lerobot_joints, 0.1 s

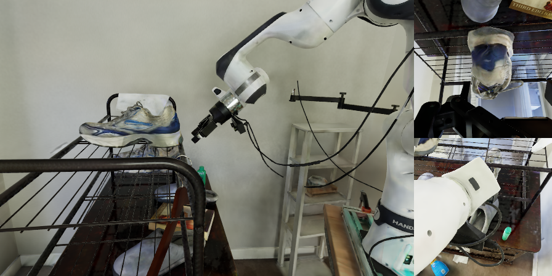R joints 10 9 -21 -127 80 153 -104, 644 -87 274, 64 30 -71, -42 91 0, 88. Camera 301 677 512, 34 -90 -27, -93 -36 5
{"j1.pos": 10.2, "j2.pos": 8.6, "j3.pos": -21.5, "j4.pos": -126.7, "j5.pos": 80.4, "j6.pos": 153.1, "j7.pos": -104.0, "grip.pos": 100}

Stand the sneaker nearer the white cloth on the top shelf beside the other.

{"j1.pos": 9.2, "j2.pos": 11.7, "j3.pos": -21.7, "j4.pos": -123.4, "j5.pos": 81.9, "j6.pos": 150.6, "j7.pos": -105.3, "grip.pos": 99}
